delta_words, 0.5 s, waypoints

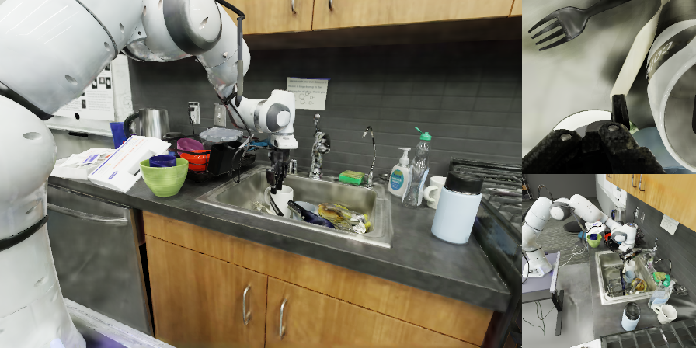R 65 335 877, -3 100 1, 50 1 87, 42. Camera 465, 1 30 95, 100 -3 0

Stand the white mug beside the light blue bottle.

R down 27 away 1 tipaway 0 close 40
